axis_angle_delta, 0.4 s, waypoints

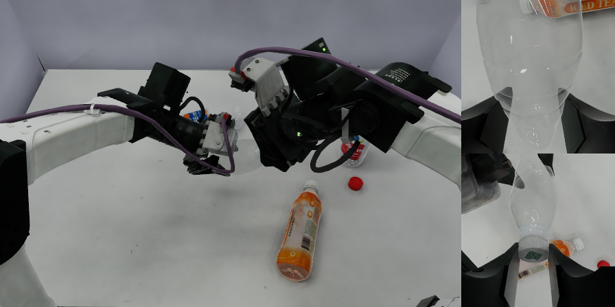R 262 -62 244, 45 49 -74, 79 -61 6, 29. L 324 8 143, -4 -86 -52, -90 26 -35, 51. Camera -115 4 709, 63 0 -78, 0 -100 0

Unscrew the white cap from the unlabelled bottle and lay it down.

right position: -1.2 -1.6 2.1; rotation: -0.49 -0.44 0.75 13.6; gripper: 0.0
left position: 0.0 0.1 -0.2; rotation: 0.20 0.95 0.25 0.3; gripper: 1.1
